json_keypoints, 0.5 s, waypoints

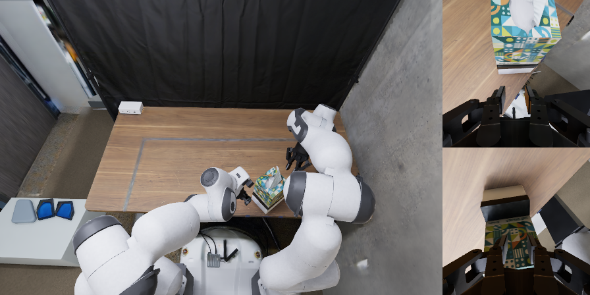R 455 -318 212, -39 31 -87, -80 -58 16, 28. L 316 -96 214, 19 -44 -88, -81 -57 11, 28. Camera -128 -2 1236, 56 1 -83, 2 -100 0
{"right": {"points": [501.7, -354.5, 315.9, 474.1, -303.9, 208.0, 435.6, -331.5, 215.5]}, "left": {"points": [293.1, -43.1, 319.1, 296.4, -109.7, 216.5, 335.3, -82.4, 211.2]}}

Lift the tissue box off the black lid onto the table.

{"right": {"points": [515.1, -357.0, 298.4, 481.0, -301.7, 194.7, 444.1, -331.6, 202.0]}, "left": {"points": [289.7, -70.1, 301.6, 296.1, -141.0, 202.0, 333.3, -111.4, 195.0]}}
